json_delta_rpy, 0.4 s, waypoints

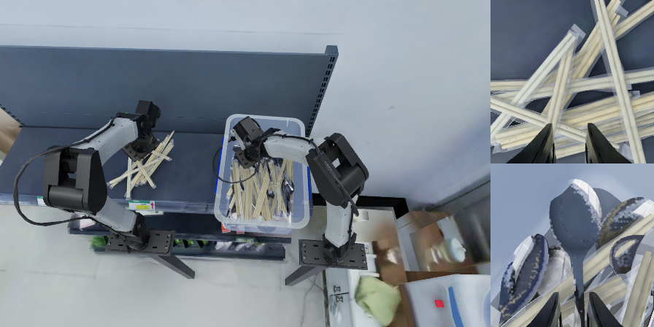R 317 -14 41, 31 24 -92, 63 -78 1, 20. L 285 362 88, 17 40 -90, 81 -58 -10, 23. Camera -176 -38 884, 49 3 -87, 7 -100 1

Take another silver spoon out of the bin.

{"right": {"position": {"x": 0.1, "y": -0.2, "z": 0.2}, "grip": 0.21}, "left": {"position": {"x": 17.2, "y": -49.9, "z": -2.3}, "rotation": {"roll": -2.5, "pitch": -3.6, "yaw": 9.4}}}
